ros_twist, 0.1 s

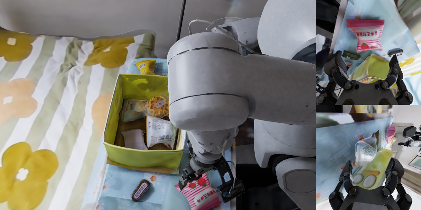R 193 -105 71, 0 81 -58, 1 58 81, 101. L 219 199 103, 0 0 -100, 79 61 0, 120. Camera 280 610 923, 10 -63 -77, -99 -15 0

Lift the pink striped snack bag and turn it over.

right_twist: {linear: {x: 0.039, y: -0.116, z: 0.094}, angular: {x: -0.16, y: -0.28, z: 0.02}}
right_gripper: {position: 0.102}
left_twist: {linear: {x: 0.000, y: 0.000, z: 0.000}, angular: {x: 0.00, y: 0.00, z: 0.00}}
left_gripper: {position: 0.121}
